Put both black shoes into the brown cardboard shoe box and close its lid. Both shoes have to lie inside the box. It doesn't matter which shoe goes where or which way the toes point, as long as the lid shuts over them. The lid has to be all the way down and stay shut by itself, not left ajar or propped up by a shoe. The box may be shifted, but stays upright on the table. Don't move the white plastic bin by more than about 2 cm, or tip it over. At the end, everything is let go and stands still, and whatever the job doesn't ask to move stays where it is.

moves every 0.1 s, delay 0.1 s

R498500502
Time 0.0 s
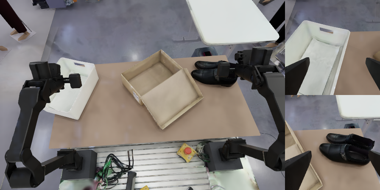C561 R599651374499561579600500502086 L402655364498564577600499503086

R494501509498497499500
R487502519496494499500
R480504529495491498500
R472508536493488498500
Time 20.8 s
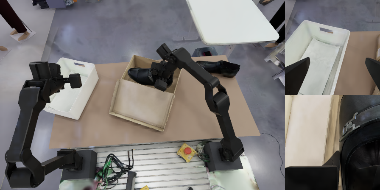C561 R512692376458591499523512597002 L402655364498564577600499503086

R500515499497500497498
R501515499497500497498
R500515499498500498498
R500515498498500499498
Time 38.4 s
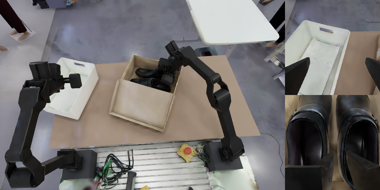C561 R526698394464592513532499595018 L402655364498564576600499503086

R504482500503500501500
R504482500
R504482500502500501500
R504482500503500502540
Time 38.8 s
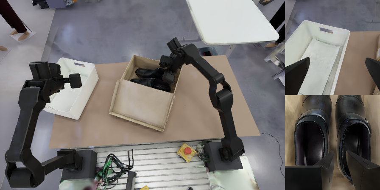C561 R527693394463592515532497595018 L402655364498564576600499503086

R504483501503500502540
R502489501502500501540
R501494501501500500521
R501497501501501500508
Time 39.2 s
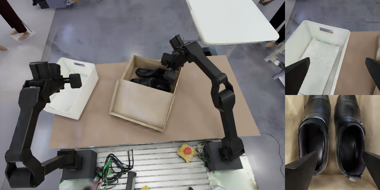C561 R528689394461591517532496595074 L402655364498564576600499503086

R501498501
R502497502
R502496502
R501497501
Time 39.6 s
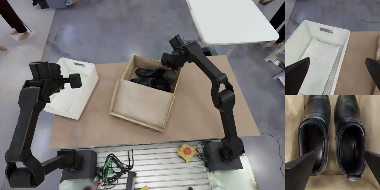C561 R528688394461591518532495595074 L402655364498564576600499503086

hold
hold
hold
R500499500501499500500
R499498499502498500500
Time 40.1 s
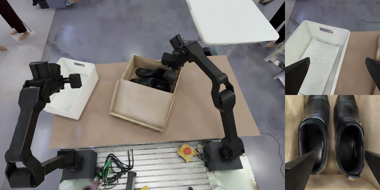C561 R528688394462591518532495594074 L402655364498564576600499503086

R499496497504495500500
R499494496506493500500
R499492495508491500500
R500491492510489500500
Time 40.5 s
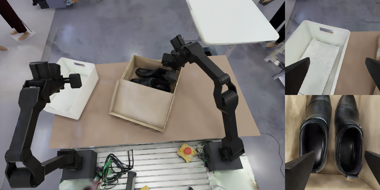C561 R528686392460589521524488596074 L402655364498564576600499503086

R499490489512486500500
R500489488513485500500
R500489486515484500500
R501489483516483499500
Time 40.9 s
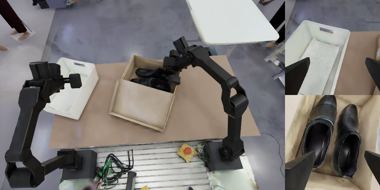C561 R527681388454584528504471596074 L402655364498564576600499503086

R502491480518483499500
R504492477519482499500
R505494476520481498500
R507496474520481497500
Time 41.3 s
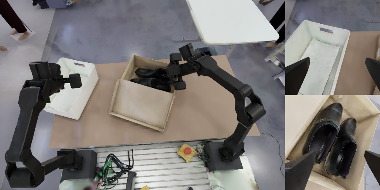C561 R529678379447577536481448583074 L402655364498564576600499503086

R508499472521482497500
R509501470522483497500
R510504469523483496500
R511506469523483496500
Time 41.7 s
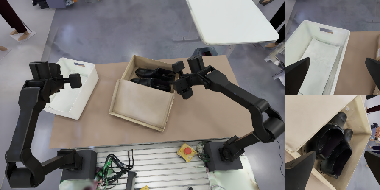C561 R532677367440567543460428557074 L402655364498564576600499503086

R512508469523484496500
R512510469523485496500
R512511470522486496500
R512513471521487495500
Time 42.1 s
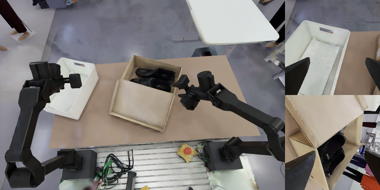C561 R537681355433556549447418522074 L402655364498564576600499503086

R512514473521488496500
R512516474520490496500
R510516477518491496500
R510514480516492496500
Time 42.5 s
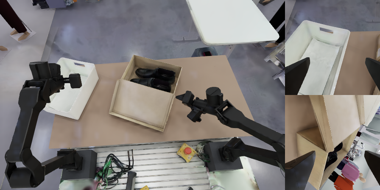C561 R541686344428546552441420490074 L402655364498564576600499503086

R509513482514493497500
R507512485512495498500
R505509489510496498500
R504507492507497499500
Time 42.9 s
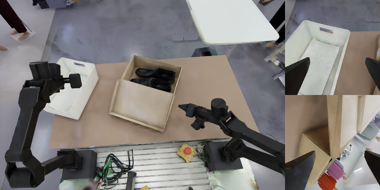C561 R544691338425539553441424472074 L402655364498564576600499503086

R503504495504498499500
R502502498
hold
hold
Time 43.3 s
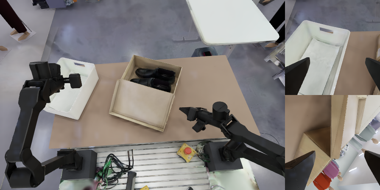C561 R545692337425538554440426469074 L402655364498564576600499503086

hold
hold
R495502503500499501512
R489503505500497502512
R487504506499497502505
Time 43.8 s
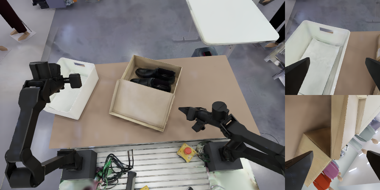C561 R543692338424537553441426467088 L402655364498564576600499503086

R487503506499497502500
R487503507500497502500
R487503507500497502500
R487503507499497501500
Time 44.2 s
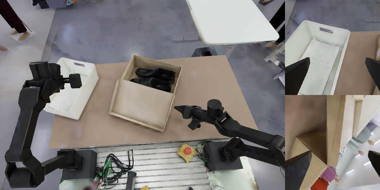C561 R538694341420535549445424465086 L402655364498564576600499503086

R487503507499497501500
R487504506499497501500
R487504506500497501500
R487504506500497501500
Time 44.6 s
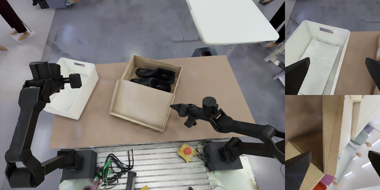C561 R533695343418535545447423464086 L402655364498564576600499503086

R487505506499498501500
R487505506499498501500
R487505506499498501500
R487504506500497501500
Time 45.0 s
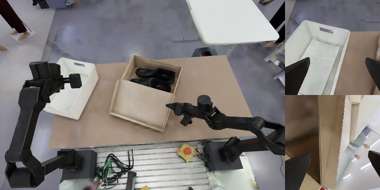C561 R528697346416534542450422463086 L402655364498564576600499503086

R487504506
R489498504494500503494
R491492501488503505494
R495487500484505506493
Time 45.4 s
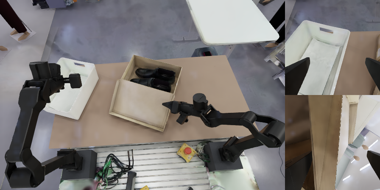C561 R523697347415534540453417469077 L402655364498564576600499503086

R498485499484505506500
R500486500483506506500
R500486500483506507500
R501487501483506508495
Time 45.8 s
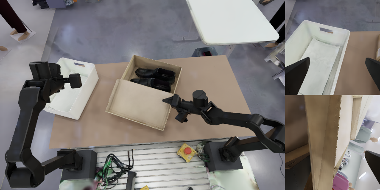C561 R523691347415536539458409494075 L402655364498564576600499503086

R502488502483507508500
R502488503484507509500
R503487504484508509500
R504488505484508509495
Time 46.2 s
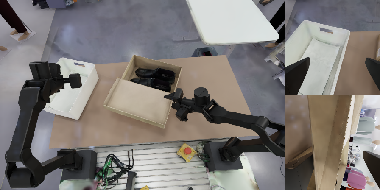C561 R524687348415535540470406519070 L402655364498564576600499503086

R504488506484508509495
R504489507484508510494
R503489508485508510500
R504490508485509510495
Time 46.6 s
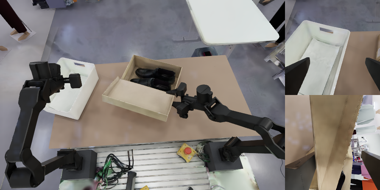C561 R525683351416533542486410542061 L402655364498564576600499503086

R504488509485509510500
R504490509485509511500
R505491510485508511500
R505491510485508511500
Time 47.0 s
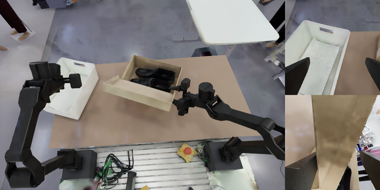C561 R527679354417530546505421561060 L402655364498564576600499503086

R505491510485508510500
R504492510485508510500
R505493511485508511500
R504492511485508511500
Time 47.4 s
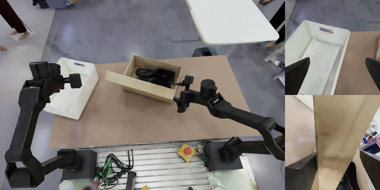C561 R529676358418528550523437574060 L402655364498564576600499503086

R504492511485508511500
R504493511485508511500
R505496511484508510500
R504495510484507510505
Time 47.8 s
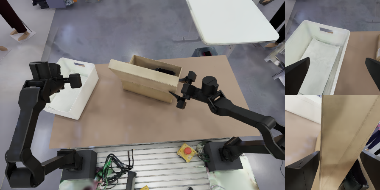C561 R530674362420527553540458582060 L402655364498564576600499503086

R503496509484507509505
R503497510484508509506
R503498510484508509500
R503499511484508510505
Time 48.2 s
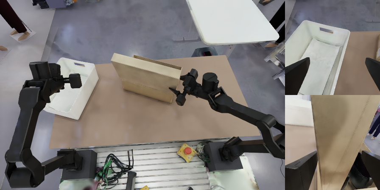C561 R532672366422529556553482583066 L402655364498564576600499503086

R503499511484508510500
R503499511485508510500
R503501512485508510500
R503502513485508511500
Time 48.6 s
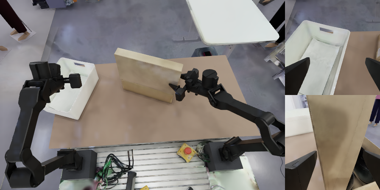C561 R533672370425530558563508577069 L402655364498564576600499503086

R504501514485508511500
R504503515486508511505
R504503515487507510505
R504503514489506509505
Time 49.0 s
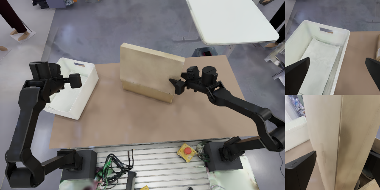C561 R534673376427531561568532566074 L402655364498564576600499503086

R504503514490505509500
R504503514491505509500
R503504514491505509500
R503504514491505508500
